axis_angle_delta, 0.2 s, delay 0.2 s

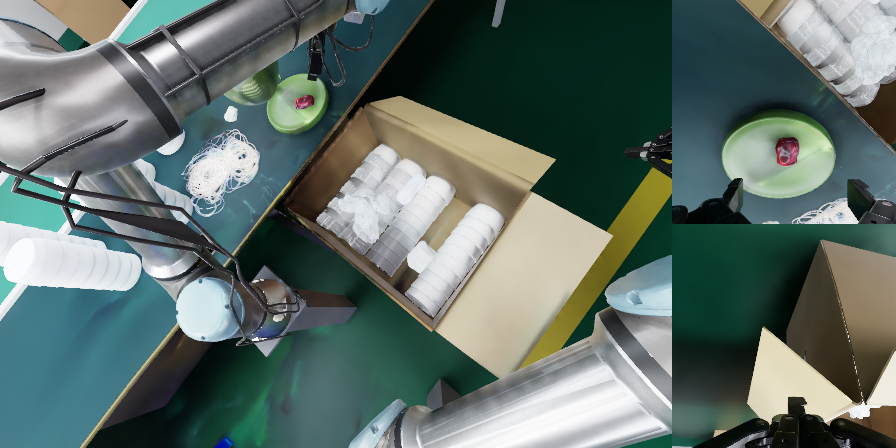R 786 -183 -35, -14 73 -67, -98 -19 0, 0. L 563 506 148, -33 37 -87, -75 -66 0, 88. Camera 263 -49 698, 3 40 -92, 60 -74 -31

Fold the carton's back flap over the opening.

right position: -4.6 5.2 -16.0; rotation: 0.45 0.04 -0.89 3.3
